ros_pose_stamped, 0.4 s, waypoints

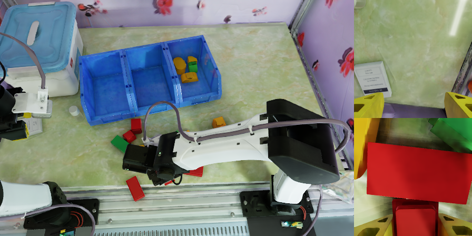R 103 13 18, 22 8 -97, 39 -92 1, 31. L 200 371 169, -1 0 -100, -99 -16 1, 51. Camera -106 -15 707, 50 -2 -87, -5 -100 0
right_pose: {position: {x: 0.1034, y: 0.0132, z: 0.0176}, orientation: {x: -0.973, y: -0.198, z: -0.114, w: 0.016}}
right_gripper: {position: 0.0310}
left_pose: {position: {x: 0.2002, y: 0.3714, z: 0.1691}, orientation: {x: 0.762, y: -0.647, z: -0.004, w: 0.004}}
left_gripper: {position: 0.0513}

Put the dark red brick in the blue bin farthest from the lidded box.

right_pose: {position: {x: 0.1021, y: 0.0133, z: 0.0333}, orientation: {x: -0.973, y: -0.198, z: -0.114, w: 0.016}}
right_gripper: {position: 0.0000}
left_pose: {position: {x: 0.2001, y: 0.3714, z: 0.1691}, orientation: {x: 0.762, y: -0.647, z: -0.004, w: 0.005}}
left_gripper: {position: 0.0510}
